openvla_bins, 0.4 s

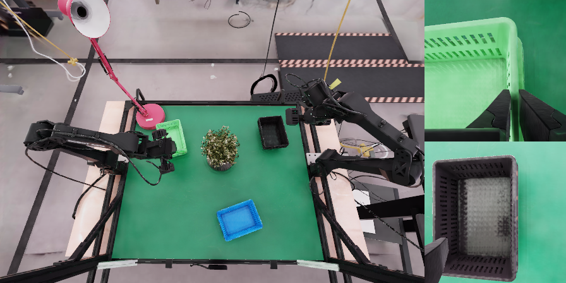R 347 -84 829, -22 8 97, 98 -1 22, 78. L -170 44 876, 43 4 90, 24 96 -16, 5. Camera 922, -1 -40 -92

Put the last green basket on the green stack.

128 128 128 128 128 128 255 128 131 133 128 128 128 0
